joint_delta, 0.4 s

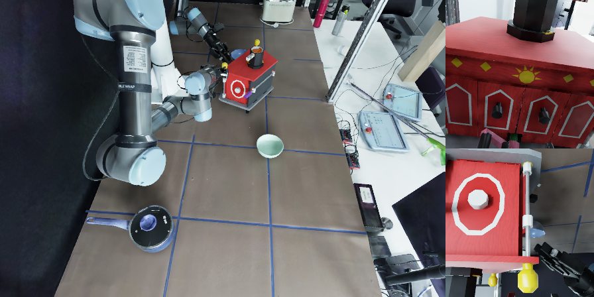R joints 26 -89 115 -6 98 194, 328 -146 294, 26 88 -39, -96 28 0, 39. L joints -7 -105 -110 -147 -55 -42, 348 78 186, 65 -54 -53, -56 -81 14, 39. Camera 404 -1125 1024, -3 57 -82, 100 7 1

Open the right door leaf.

R500500500500500500499 L507470459618498527499
